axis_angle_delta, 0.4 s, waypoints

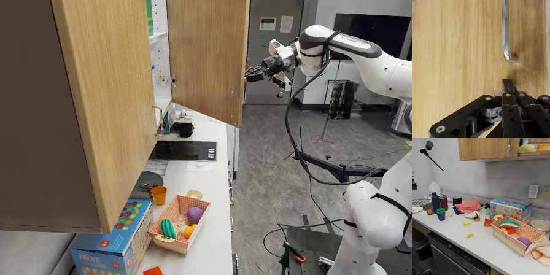R 468 -268 676, 84 38 -38, -41 91 -1, 0. Camera 360 767 925, 20 -88 -43, -97 -22 0

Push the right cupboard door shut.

position: 7.3 10.1 -0.5; rotation: 0.22 -0.30 0.93 4.8; gripper: 0.0
